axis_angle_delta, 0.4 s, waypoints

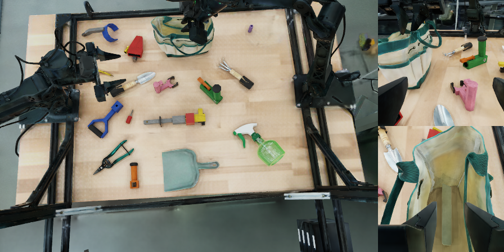R 217 -3 144, 2 63 -78, 100 -5 -2, 26. L 72 218 150, 18 -97 -18, -98 -18 -4, 80. Camera -319 11 986, 22 -1 -98, -6 -100 -1

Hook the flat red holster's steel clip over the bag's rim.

right position: 0.0 -0.4 0.5; rotation: -0.87 -0.28 0.41 0.1; gripper: 2.7
left position: 0.4 -0.1 -0.3; rotation: 0.46 0.77 0.44 4.5
